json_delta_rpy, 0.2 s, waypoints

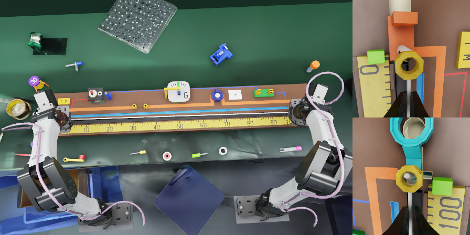R 366 -484 64, 27 -19 -95, -96 2 -27, 3. L 374 468 88, 25 23 -94, 97 -1 26, 3. Camera 81 24 1084, 27 -1 -96, -5 -100 0

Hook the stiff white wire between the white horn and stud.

{"right": {"position": {"x": 2.9, "y": 5.6, "z": -13.4}, "rotation": {"roll": 1.5, "pitch": 0.6, "yaw": 0.1}, "grip": 0.00}, "left": {"position": {"x": 1.5, "y": 4.6, "z": 0.1}, "rotation": {"roll": 1.0, "pitch": -0.3, "yaw": 0.5}, "grip": 0.00}}
